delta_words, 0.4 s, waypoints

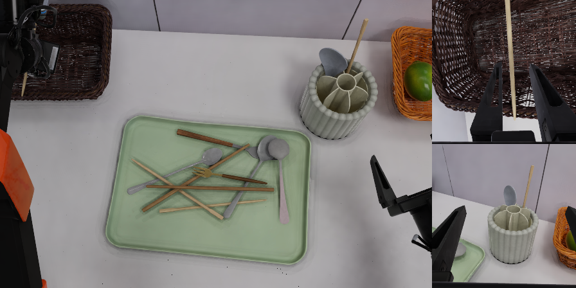R 284 688 230, -34 -7 94, 94 -2 34, 96. L -339 775 455, -25 82 51, 93 35 -11, 26. Camera 925, 0 94 33, 100 0 0

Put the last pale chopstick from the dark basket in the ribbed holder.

R right 0 tipaway 0 open 1 L left 16 down 40 away 35 tipaway 1 cw 1 close 1
